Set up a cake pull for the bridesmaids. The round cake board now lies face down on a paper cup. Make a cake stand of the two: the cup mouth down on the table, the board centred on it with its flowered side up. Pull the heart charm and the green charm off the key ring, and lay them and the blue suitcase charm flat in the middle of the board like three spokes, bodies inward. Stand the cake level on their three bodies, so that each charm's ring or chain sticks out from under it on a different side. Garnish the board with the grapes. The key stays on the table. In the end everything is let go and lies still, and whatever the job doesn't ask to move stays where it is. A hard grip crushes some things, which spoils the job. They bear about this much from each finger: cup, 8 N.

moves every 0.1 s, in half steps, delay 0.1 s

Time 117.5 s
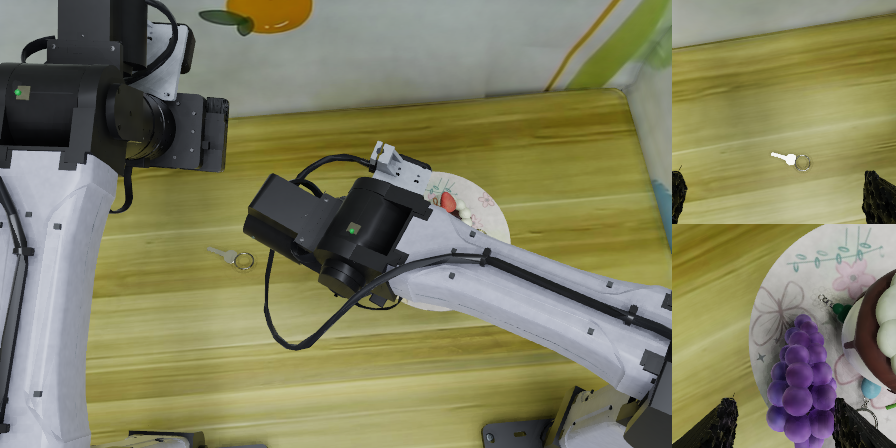C568 R509671314516586548592504461049 L457646330505590544600499491087

R545406495488484499500
R574430506485480494500
R581454513483480490500
R585472517483478492500
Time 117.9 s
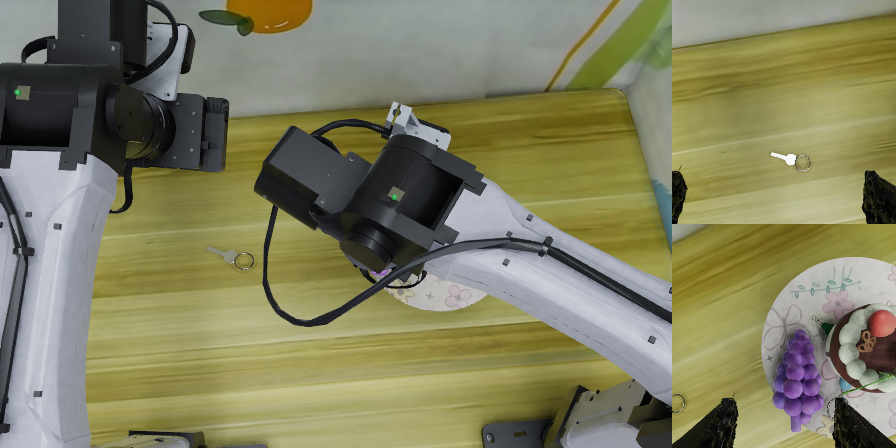C568 R513658316513588546593506464049 L457646330505590544600499491087

R576482520484474496500
R578488525486474500500
R578494527488472501500
R571500528488470503500
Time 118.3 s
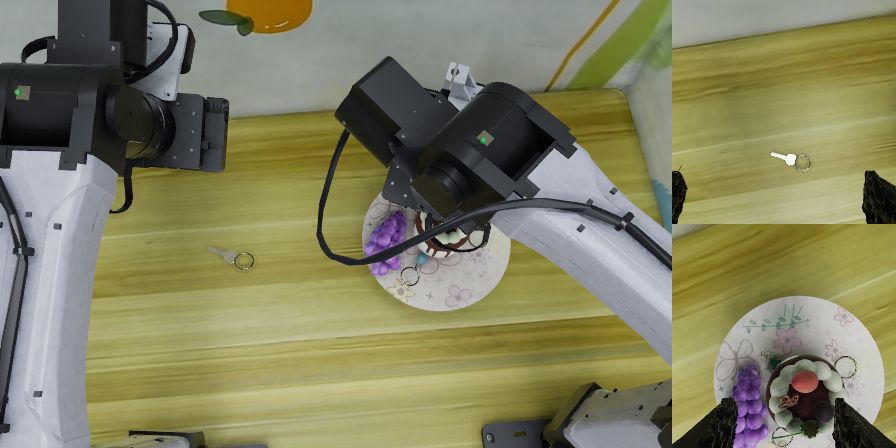C568 R528655322513591540595500468049 L457646330505590544600499491087

R561500531491470505500
R536500522495472506500
R524496517497474508500
R518496516499476508500
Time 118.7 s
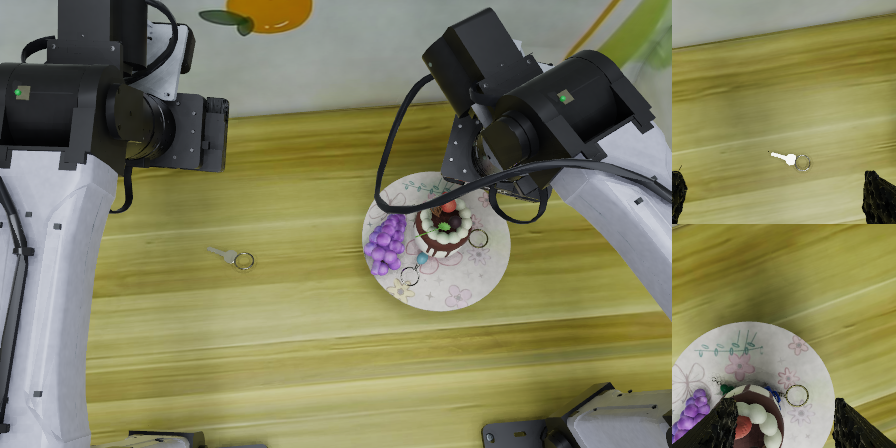C568 R539655327512593535596498474049 L457646330505590544600499491087

R520494516501478508500
R520494516503482508500
R513492513503482508500
R509492511503484508500
